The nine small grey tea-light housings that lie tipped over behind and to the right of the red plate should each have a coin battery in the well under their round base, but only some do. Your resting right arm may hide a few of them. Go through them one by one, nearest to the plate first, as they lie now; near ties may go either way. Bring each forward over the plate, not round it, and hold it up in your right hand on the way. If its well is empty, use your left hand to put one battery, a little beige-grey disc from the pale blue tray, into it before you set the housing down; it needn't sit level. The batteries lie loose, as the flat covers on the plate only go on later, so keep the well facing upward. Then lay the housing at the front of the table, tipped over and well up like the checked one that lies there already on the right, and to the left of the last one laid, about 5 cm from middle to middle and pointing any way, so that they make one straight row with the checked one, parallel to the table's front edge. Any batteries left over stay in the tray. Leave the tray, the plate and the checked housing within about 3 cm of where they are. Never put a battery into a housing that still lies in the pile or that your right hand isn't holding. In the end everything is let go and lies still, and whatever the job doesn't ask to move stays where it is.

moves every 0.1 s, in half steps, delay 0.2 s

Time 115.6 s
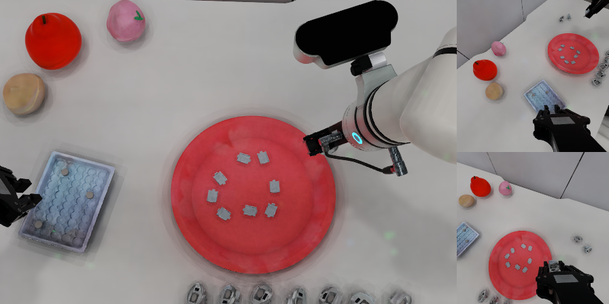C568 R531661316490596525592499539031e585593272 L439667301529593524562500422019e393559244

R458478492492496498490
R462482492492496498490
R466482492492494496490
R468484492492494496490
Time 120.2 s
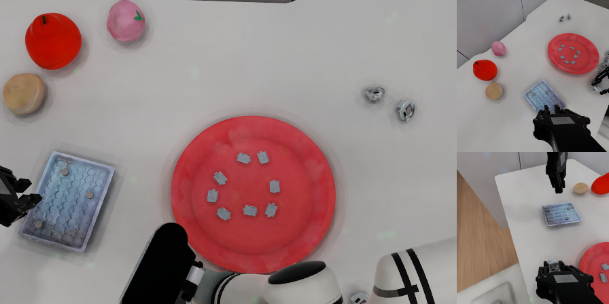C568 R480685273455588517537502593031e568598270 L439667301529593524562500422019e393559244

R498516498
R498510498
R498510498e503516486
R496512498e503518482
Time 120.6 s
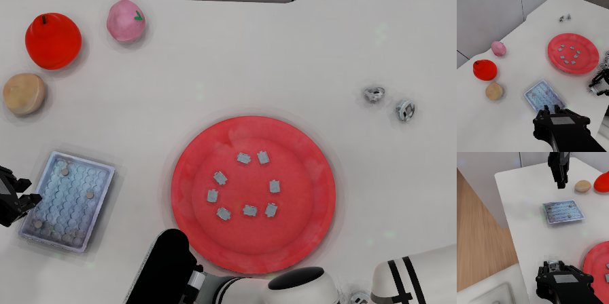C568 R480688272455588517537502593031e568600269 L439667301529593524562500422019e393559244

R498512498
R498508500
R498506500
R498504498
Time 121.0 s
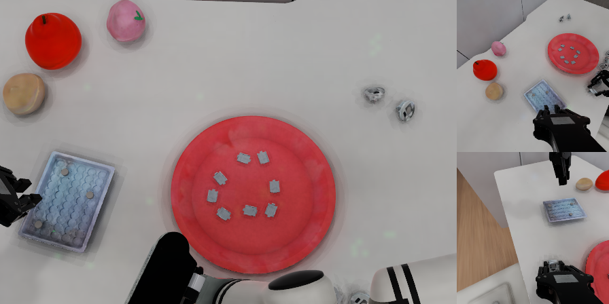C568 R479690272455587517537502593031e568602267 L439667301529593524562500422019e393559244

R498502498500500500514
R498502498500500500510
R500500500500500500507e504508492
Re504508492
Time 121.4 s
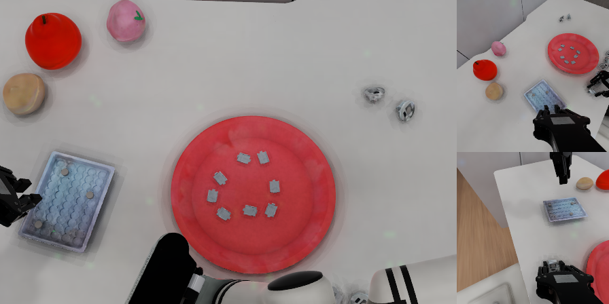C568 R479691272455588517537502593040e568603266 L439667301529593524562500422019e393559244

hold
hold
hold
hold
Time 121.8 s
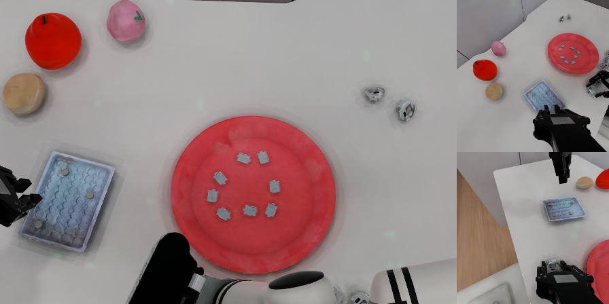C568 R479691272455588517537502593041e568603266 L439667301529593524562500422019e393559244

R506476496 L500510508498494500500
R514450495 L501520514496488502500
R530442508500504500500 L505522518496484504500
R543446520500510500500 L509520521496482504500
